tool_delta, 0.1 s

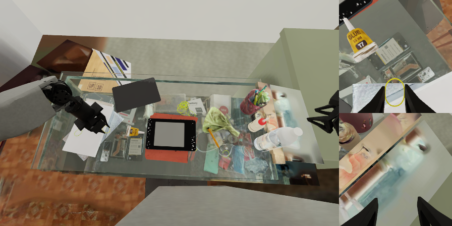R 547 589 216, -33 83 45, 73 -7 68, 48. L -247 624 174, 38 88 -29, -64 3 -77, 24. Base. Head 0 69. Camera 701, 0 93 36, 100 0 0

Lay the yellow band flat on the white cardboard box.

R500500500500500500501 L476516491500500498497
